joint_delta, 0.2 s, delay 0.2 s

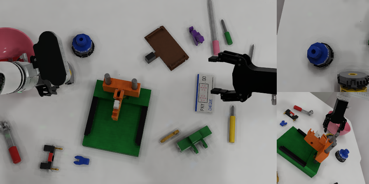R joints 69 79 -65 63 -90 -80 -22, 393 -173 175, 35 77 -53, 80 4 60, 62. L joints -73 -86 12 -57 54 -15 56, 468 176 57, 34 -19 -92, -94 -16 -31, 57. Camera 102 9 1035, 30 -3 -95, -9 -100 0

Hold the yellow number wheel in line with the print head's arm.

L523446465582495466535499
